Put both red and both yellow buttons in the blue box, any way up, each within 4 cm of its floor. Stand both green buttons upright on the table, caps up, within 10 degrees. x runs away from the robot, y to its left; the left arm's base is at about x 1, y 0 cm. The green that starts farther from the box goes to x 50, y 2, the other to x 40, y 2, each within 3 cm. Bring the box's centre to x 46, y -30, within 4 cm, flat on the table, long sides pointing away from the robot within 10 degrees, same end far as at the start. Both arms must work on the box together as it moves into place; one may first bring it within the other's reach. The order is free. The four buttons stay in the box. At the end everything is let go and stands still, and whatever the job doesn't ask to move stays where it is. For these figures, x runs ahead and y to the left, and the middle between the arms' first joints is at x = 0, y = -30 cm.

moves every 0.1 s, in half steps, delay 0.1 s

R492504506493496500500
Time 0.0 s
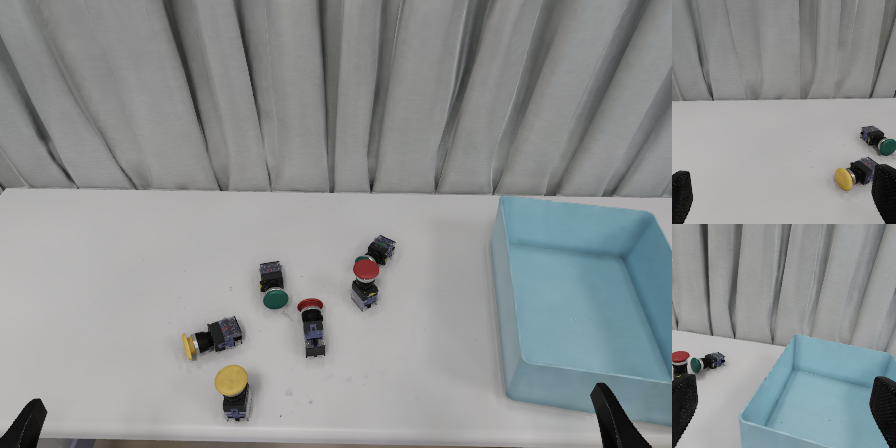C542 R567587301492503600599491509101 L426595302503516599600499497101

R484508508484492501500
R470514516472486502500
R461510521465482502500
R455496526465480502500
R450488529465480502500
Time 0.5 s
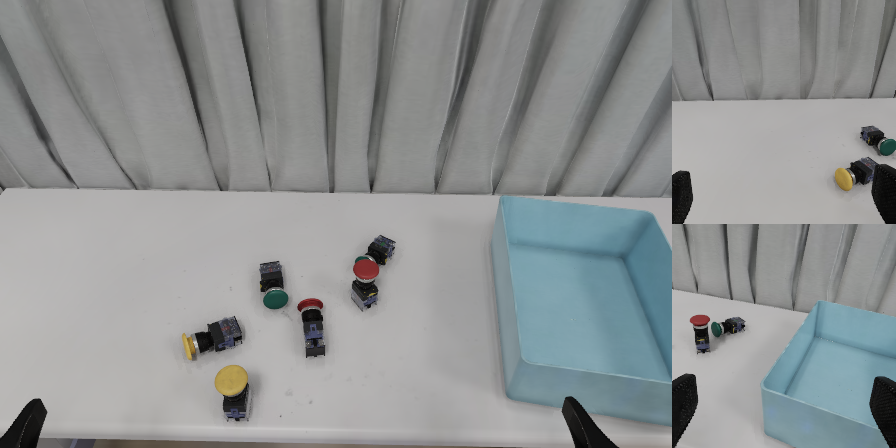C542 R562595303483522596598493519101 L426595302503516599600499497101

R446492531465482502500
R444494535462484501500
R439498539462484501500
R436500541463486499500
R433502543465486495500
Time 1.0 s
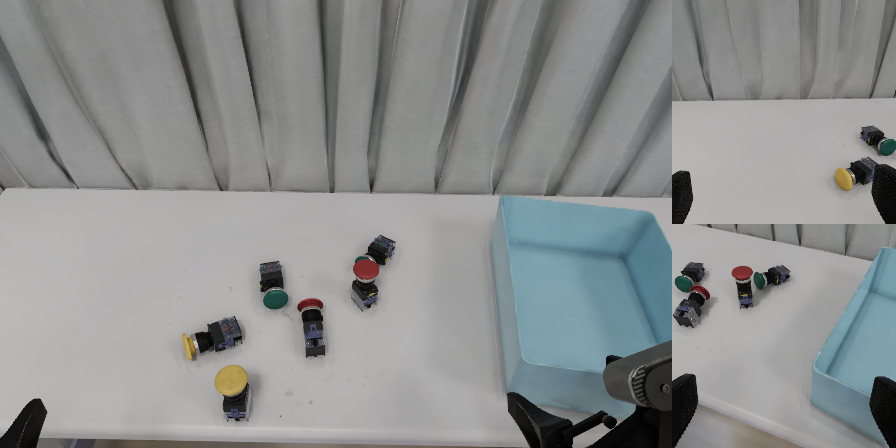C542 R551599308471551581594501533101 L426595302503516599600499497101

R429504545465488495500
R430504547469490494500
R430504547472492495500
R430506547474494494500
R429506545476494492500
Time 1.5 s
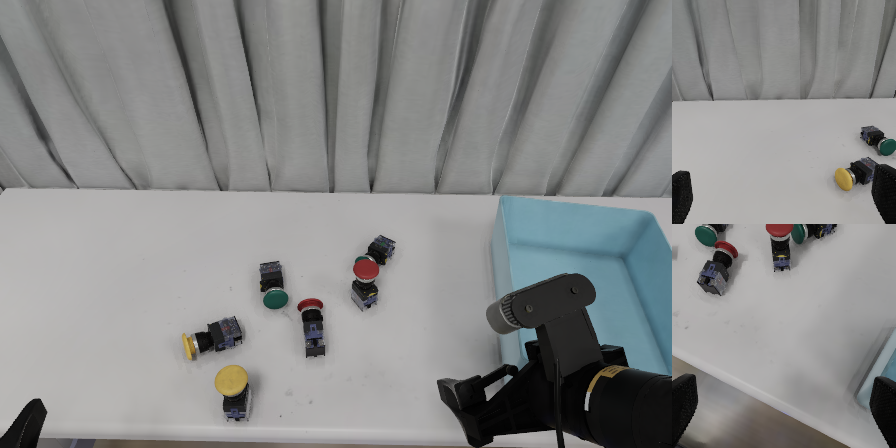C542 R536607316469575559591506541101 L426595302503516599600499497101

R429504545479496495500
R431504544481498493500
R432504546484500494500
R434502545485502496500
R437500543488502496494
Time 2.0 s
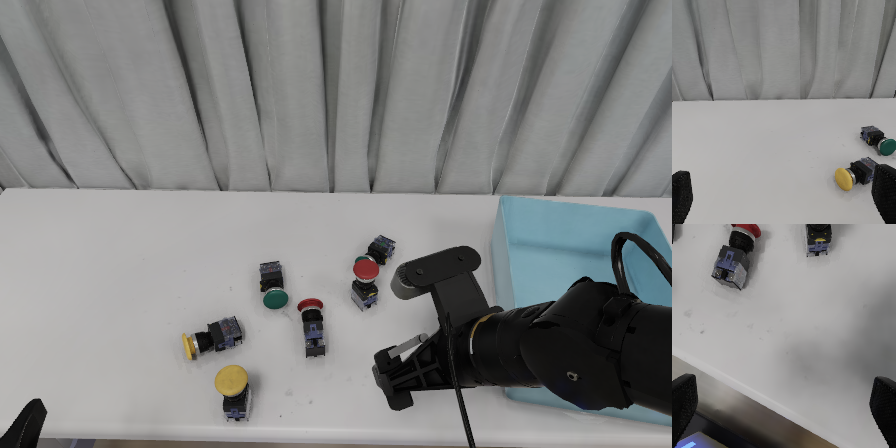C542 R523613324472585546591507541101 L426595302503516599600499497101

R439496539488504496494
R451488531491506497493
R464480525493508497500
R473476521495508496494
R477474520496508498495
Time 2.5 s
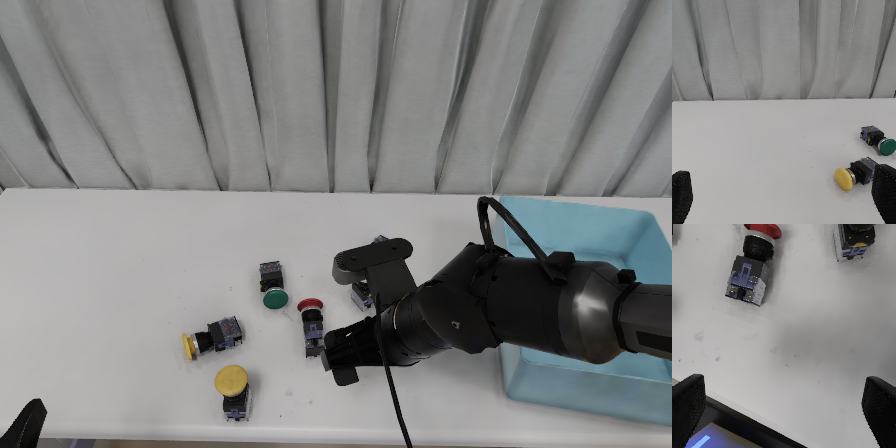C542 R512620330477590537592508538091 L426595302503516599600499497101

R477472520496510498493
R477470520496510498495
R476470518498510497494
R479468519498510497495
R479468519498512497493
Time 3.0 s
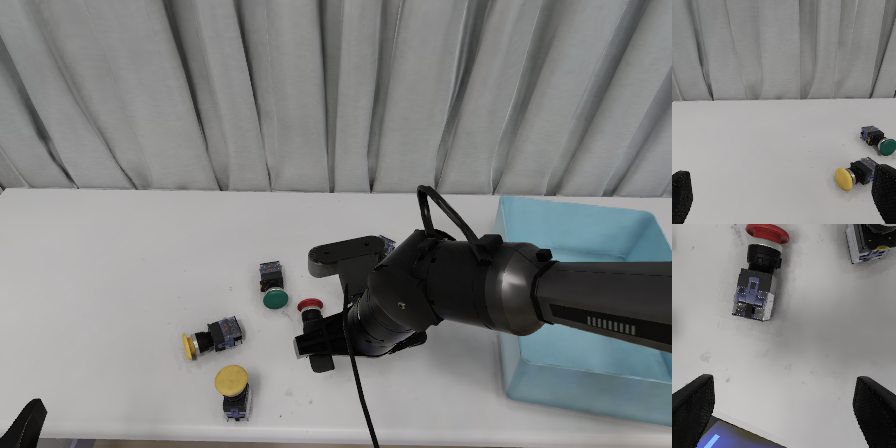C542 R506623333482593533595507531080 L426595302503516599600499497101

R481466518498512497495
R481466518499512496494
R482464520499512496495
R482464520499512496494
R484462518499512496500
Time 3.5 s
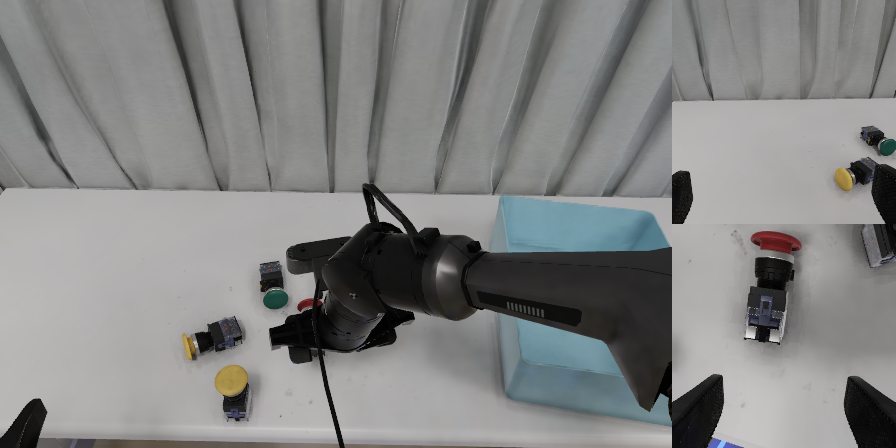C542 R500627337487595529597506524069 L426595302503516599600499497101

R485462517499512496500
R486460519501514494500
R495454513502510496500
R496452512503508498500
R499452513503508498500
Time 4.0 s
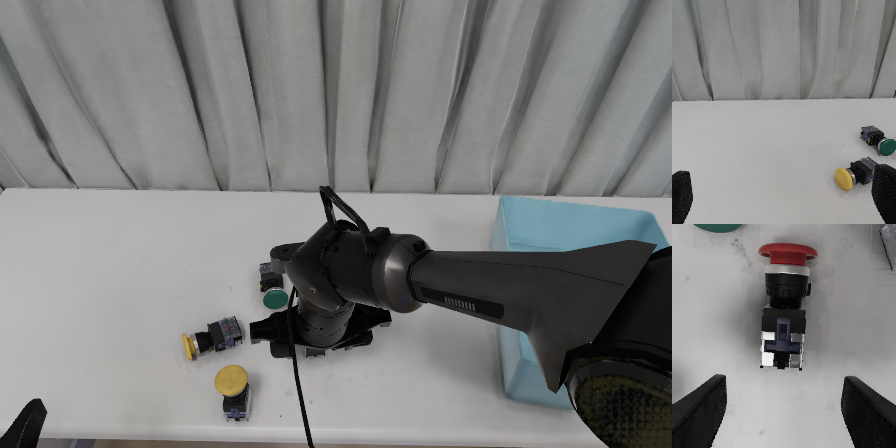C542 R496631339493596526599503516067 L426595302503516599600499497101

R497450514503508498500
R502446511505506497500
R504446509505506497500
R506448508505506497500
R505450511505506497500
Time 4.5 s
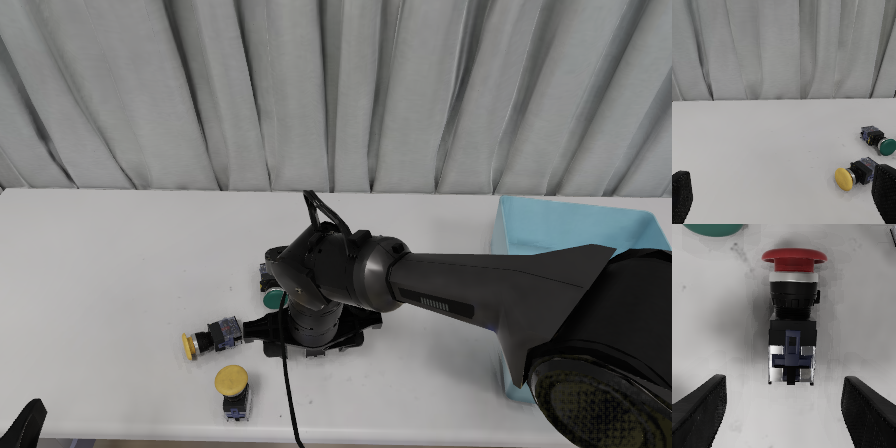C542 R494635341496597525599501512067 L426595302503516599600499497101

R507450510505506497500
R508444509505504497500
R509438506506504498500
R509434506506502498500
R509432506506502498500
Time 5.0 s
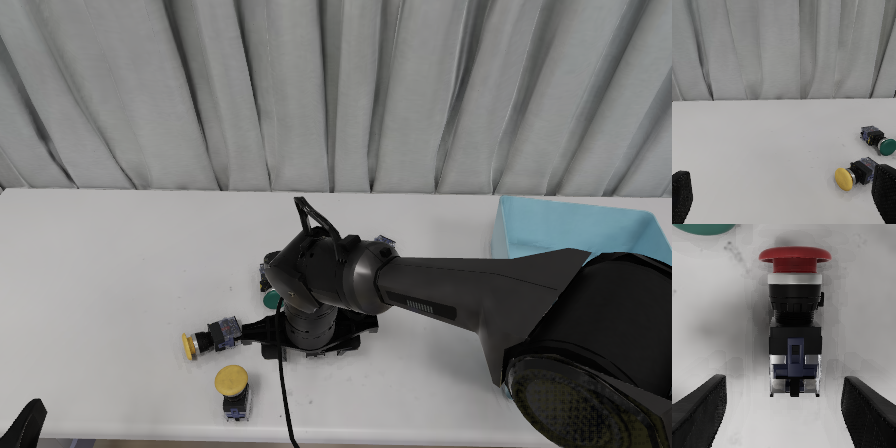C542 R494637341497597524599500510067 L426595302503516599600499497101

R509432506506502498500
R511432505507502500500
R509440503506502501500
R505452504
R504472502
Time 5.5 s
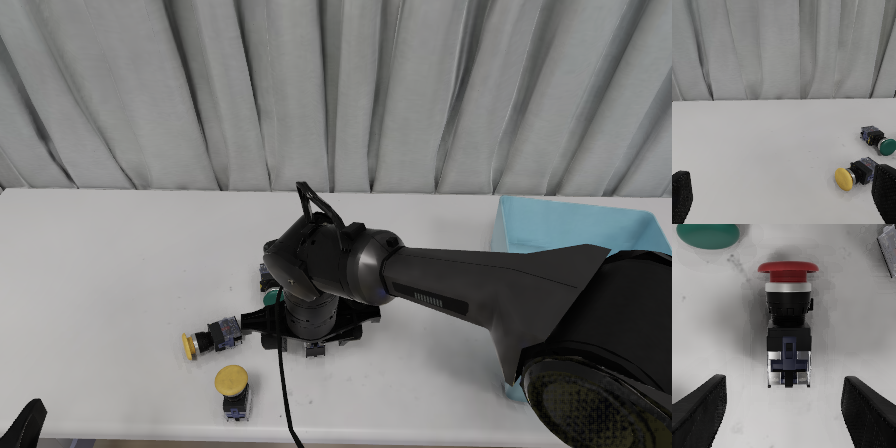C542 R494631342498597526600500510067 L426595302503516599600499497101

R506490501
R503498501
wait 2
R502504506500498500500
R503508512
R502516518500494500500
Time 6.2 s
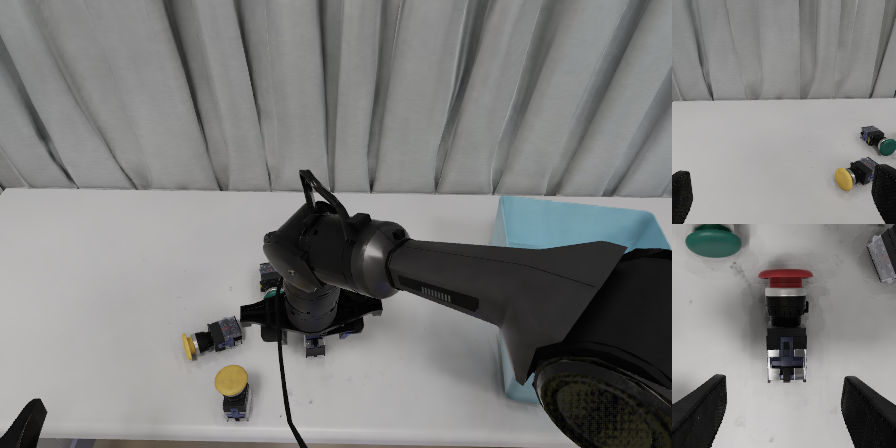C542 R495628342498596527600500509067 L426595302503516599600499497101

R499524520500492500500
R496534519500490500500
R493542519500492500500
R490542517501494502500
R490542517
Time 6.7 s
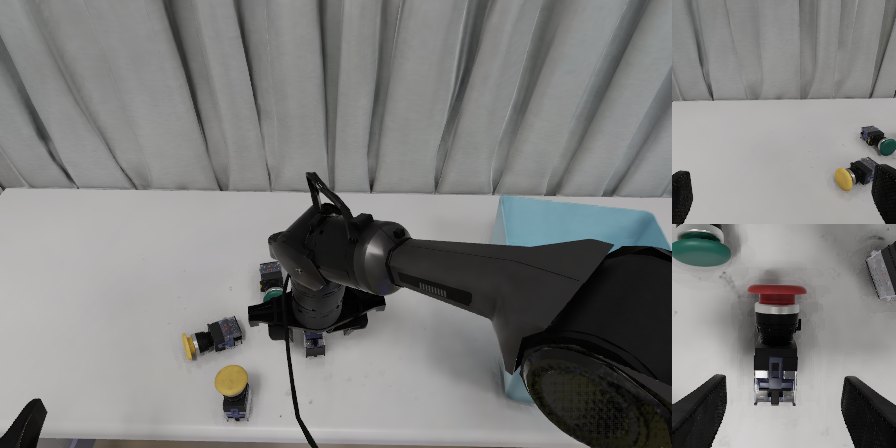C542 R496632345498596527599499513067 L426595302503516599600499497101

R491540516
R493542514
R493542514
R493542514
R495530511
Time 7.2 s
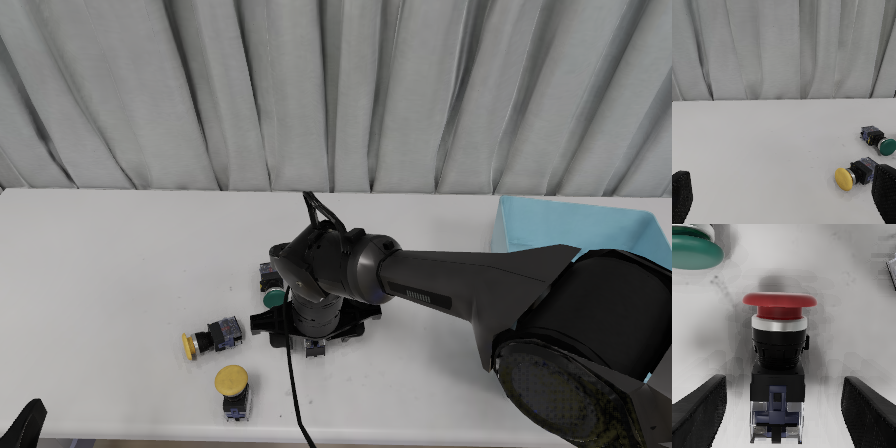C542 R495639347497596526599499513067 L426595302503516599600499497101

R494518509
R495510506501498502460
R493508504501498502460
R493508504501498502460
R493508504501498502468
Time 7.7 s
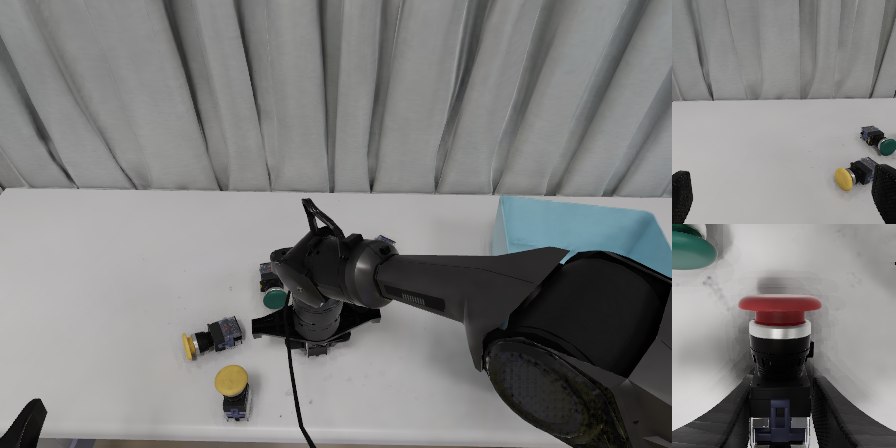C542 R495641348497596526599499513029 L426595302503516599600499497101

R495508503501498502475
R497508502500498500475
R498506501500498500475
R501492497
R502478496
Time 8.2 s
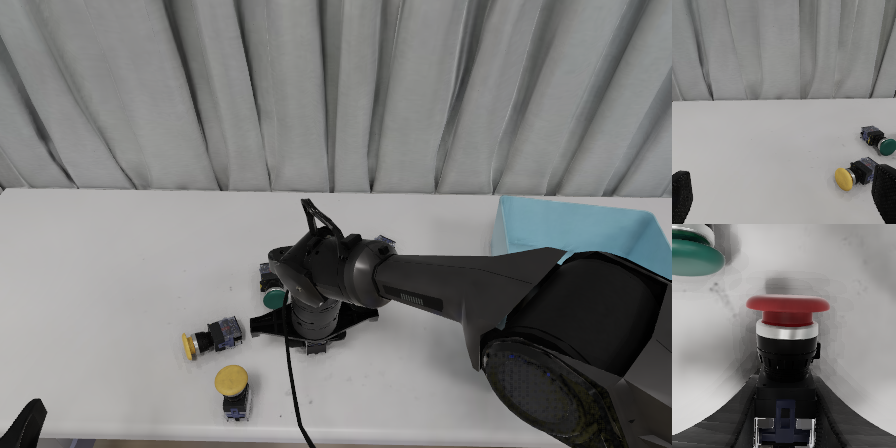C542 R494641349496596527599500514026 L426595302503516599600499497101

R503454493
R503430491
R502434492
R498450494
R498470494
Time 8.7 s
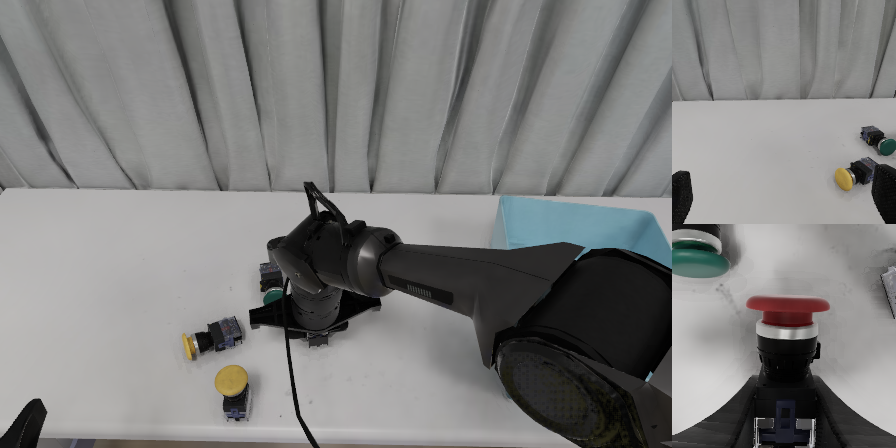C542 R495635348497596527599499515026 L426595302503516599600499497101

R498480494
R498480494
R498480494
R497482495
R498488497
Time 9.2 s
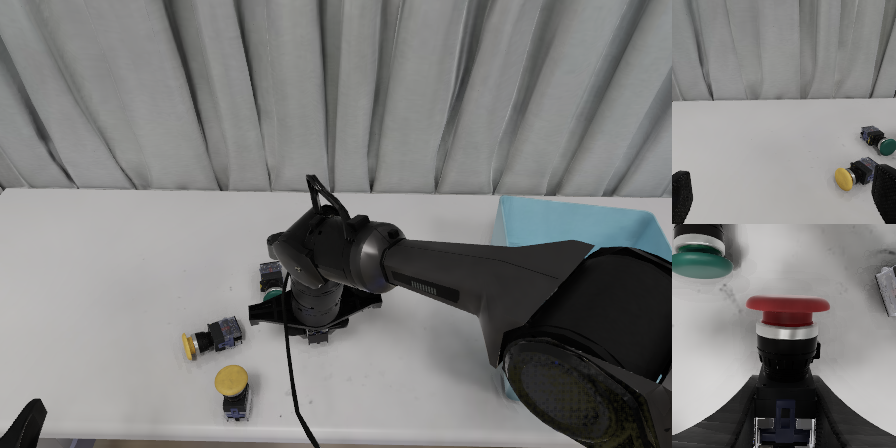C542 R495634348497596527599499515026 L426595302503516599600499497101

R497494499
R497498499
hold
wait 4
R509488503
R519476507
